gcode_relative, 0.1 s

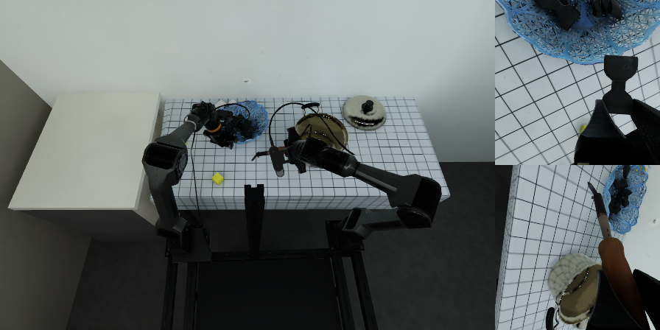R 236 -92 265, 54 14 -83, 79 25 55, 30. L 354 132 118, 4 -26 -96, -40 -89 22, 33. Camera -197 43 1008, 46 1 -89, -3 -100 -2

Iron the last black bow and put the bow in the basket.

T1 G91 G1 X-2.9 Y-1.8 Z0.1 A-0.2 B-0.1 C-0.1 S0.0
T2 G91 G1 X10.9 Y-6.8 Z-1.1 A0.5 B-1.4 C0.3 S0.0
